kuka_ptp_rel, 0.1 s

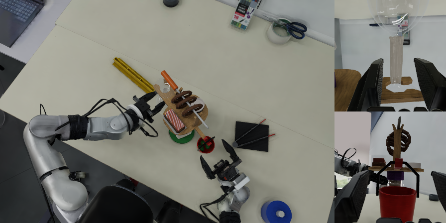R joints -29 -40 45 27 90 -52 71, 293 -109 172, 36 73 58, 90 -44 1, 72. L joints -79 73 -94 -21 88 15 -31, 376 105 151, 90 -33 -30, 34 94 -3, 34. Camera 106 -58 940, 29 14 -95, 45 -89 0

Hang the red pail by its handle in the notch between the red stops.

R: PTP_REL {A1 0.29, A2 -1.00, A3 -0.05, A4 -1.51, A5 -0.08, A6 0.15, A7 -0.80}
R: GRIP(73.5)
L: PTP_REL {A1 0.09, A2 0.59, A3 -0.08, A4 -0.81, A5 0.18, A6 0.09, A7 -0.13}
L: GRIP(34.3)
